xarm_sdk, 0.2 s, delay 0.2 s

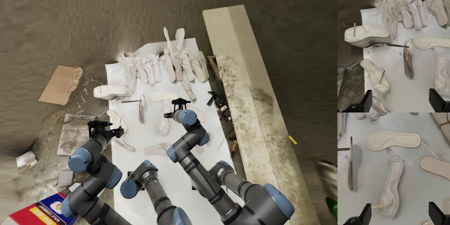R 469 -37 273, 23 19 -95, 5 -98 -18, 87. L 370 302 427, 47 0 -88, 0 -100 0, 88. Camera 286 -2 1215, 21 0 -98, 0 -100 0
right.set_servo_cartesian([469.5, -37.2, 272.5, -169.2, -13.6, 0.5])
right.set_gripper_position(846)
left.set_servo_cartesian([370.5, 301.9, 427.2, 179.8, -28.3, 0.3])
left.set_gripper_position(850)

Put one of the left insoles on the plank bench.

right.set_servo_cartesian([521.7, 110.2, 193.1, -162.8, -4.7, 2.6])
